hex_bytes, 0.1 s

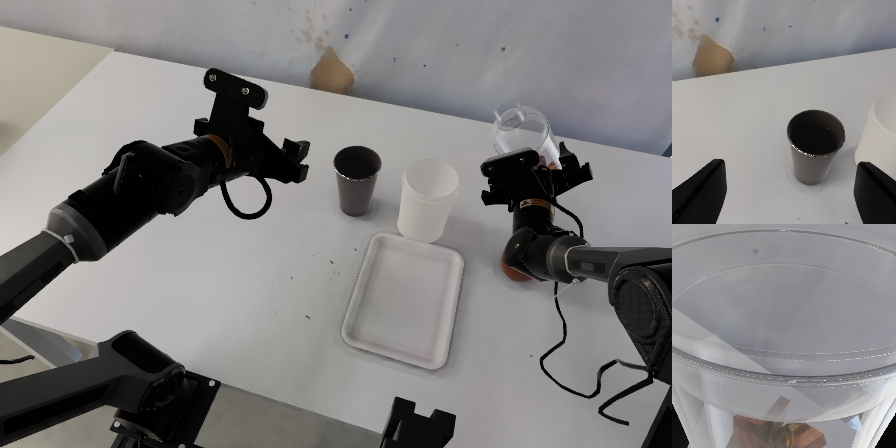R 335 550 555, 29 11 95, 79 -59 -17, 84. L -77 436 477, 44 47 76, 86 3 -51, 70. Camera 727, 0 80 60, 100 0 0

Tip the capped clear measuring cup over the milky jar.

7FC7FD7FC8048038074758008008008008008004BE
